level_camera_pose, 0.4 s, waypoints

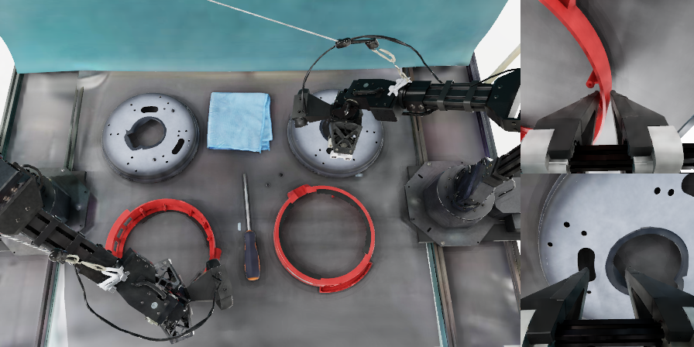R 192 905 418, 0 100 0, 13 0 99, 34. L -173 926 59, -8 99 12, 35 14 -93, 8. Camera 958, 1 94 34, 100 -1 0
R548726354500600500513500599034 L457731265492599512535514407008

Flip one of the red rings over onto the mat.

L457733265492599512535515407000
